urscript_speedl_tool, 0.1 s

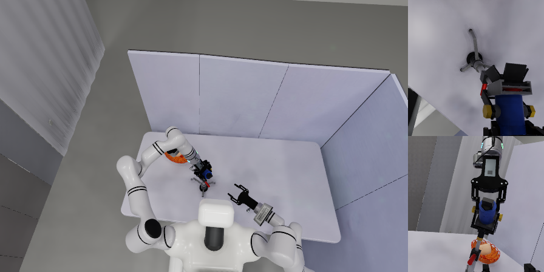R 171 1202 385, -76 14 64, 59 -28 76, 51. L 33 1137 449, 42 90 -14, 67 -20 72, 40. Camera 1399, 2 86 50, 100 -2 0

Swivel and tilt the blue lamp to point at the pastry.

speedl(in_tool([0.000, 0.000, 0.000, 0.00, 0.00, 0.00]), a=5) # right
rq_move(51) # right
speedl(in_tool([0.000, 0.000, 0.000, 0.00, 0.00, 0.00]), a=5) # left
rq_move(137) # left
